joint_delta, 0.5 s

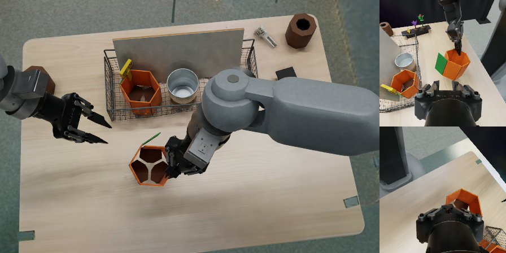R joints -10 63 -57 98 -9 -7 -63, 323 68 127, -17 42 -89, 58 77 25, 2. L joints -30 -37 108 -84 -48 -15 52, 417 188 174, -16 -60 -79, -96 27 0, 33. Camera 100 46 1077, 33 -4 -94, -11 -99 0

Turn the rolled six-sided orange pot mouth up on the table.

R498587510374578461428498 L500500500500500500500499
